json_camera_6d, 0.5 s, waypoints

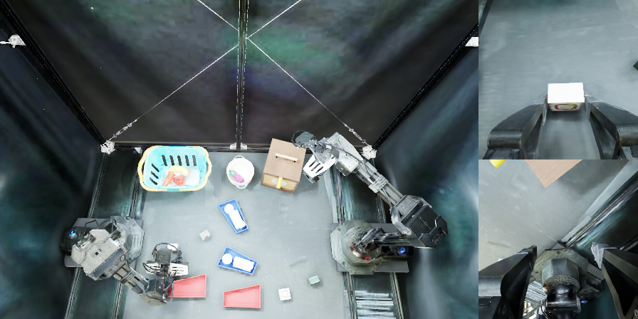R 279 52 1089, 1 46 89, 76 -59 29, 61. L -258 346 1193, 3 -52 85, 100 4 -1, 39. Camera 1252, 2 -43 -90
{"right": {"position": [0.279, 0.052, 1.089], "rotation": [-0.654, -0.669, 0.352, 0.756, -0.586, 0.290], "gripper": 0.061}, "left": {"position": [-0.258, 0.346, 1.193], "rotation": [0.031, -0.854, -0.519, 0.999, 0.040, -0.007], "gripper": 0.039}}

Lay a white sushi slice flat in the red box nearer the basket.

{"right": {"position": [0.279, 0.052, 1.089], "rotation": [-0.654, -0.670, 0.353, 0.757, -0.586, 0.290], "gripper": 0.062}, "left": {"position": [-0.257, 0.346, 1.189], "rotation": [0.034, -0.858, -0.513, 0.999, 0.045, -0.010], "gripper": 0.030}}
